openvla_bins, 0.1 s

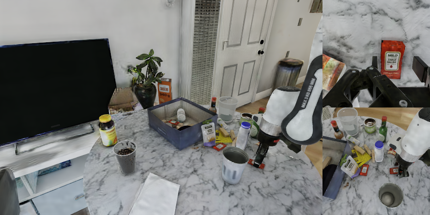R 423 235 767, -4 87 49, -60 37 -71, 57. Camera 587, -2 -89 -45

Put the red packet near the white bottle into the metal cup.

128 129 128 128 128 128 165
